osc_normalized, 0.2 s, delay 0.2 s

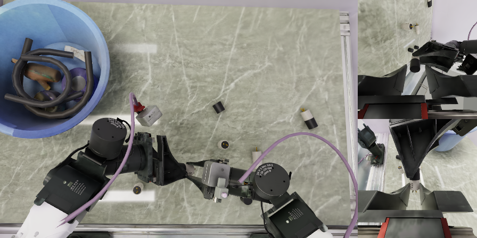R 236 -13 150, 15 94 -30, 99 -16 -2, 26. L 242 22 169, 7 -84 -54, -9 -55 83, 56. Camera 307 29 701, 10 -3 -99, 2 -100 3

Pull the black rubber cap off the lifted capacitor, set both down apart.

[0.000, 0.000, 0.000, 0.000, 0.000, 0.000, 1.00, -0.002, 0.002, 0.008, 0.002, -0.010, 0.000, -0.21]
